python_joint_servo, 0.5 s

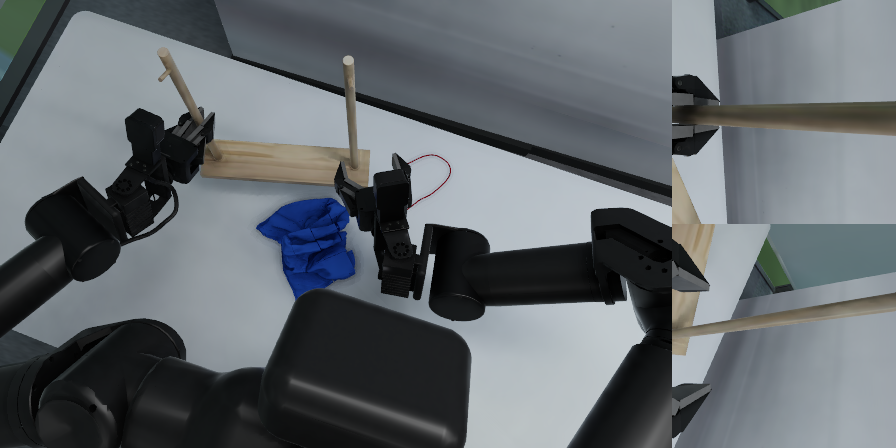R joints -87 -22 131 -120 -86 -29 -66, 421 77 299, 81 46 -37, 48 -88 -2, 83. L joints 57 59 28 -132 60 8 18, 404 373 294, 92 -9 -37, -10 -100 -1, 15. Camera 105 26 1122, 23 8 -97, 32 -95 0
right.servo_j([-1.526, -0.375, 2.287, -2.095, -1.503, -0.500, -1.157])
right.gripper.move(0.083)
left.servo_j([0.997, 1.027, 0.480, -2.302, 1.050, 0.137, 0.321])
left.gripper.move(0.015)

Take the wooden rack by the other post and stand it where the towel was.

right.servo_j([-1.432, -0.308, 2.188, -1.843, -1.582, -0.428, -0.978])
right.gripper.move(0.045)
left.gripper.move(0.000)
